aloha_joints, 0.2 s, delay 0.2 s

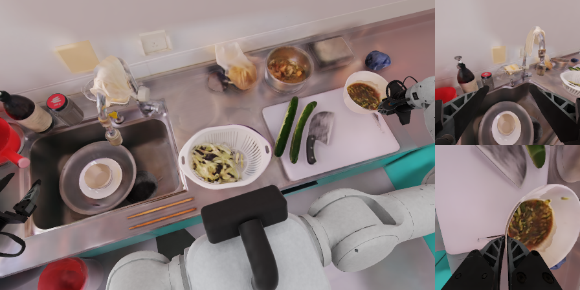R joints -117 -6 112 -60 -6 -32 64, 328 -663 306, 30 1 -96, 95 -4 29, 3. L joints 132 -38 -148 -87 -48 13 -67, 358 501 463, 83 -48 -27, -50 -86 -1, 82. Camera 30 52 1140, 37 -11 -92, -29 -96 0
[2.309, -0.658, -2.583, -1.513, -0.835, 0.222, -1.173, 1.00, -2.041, -0.112, 1.949, -1.042, -0.111, -0.563, 1.118, 0.03]

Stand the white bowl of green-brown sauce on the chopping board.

[2.309, -0.658, -2.583, -1.513, -0.835, 0.222, -1.173, 1.00, -2.024, -0.072, 1.815, -1.026, -0.075, -0.558, 1.035, 0.51]
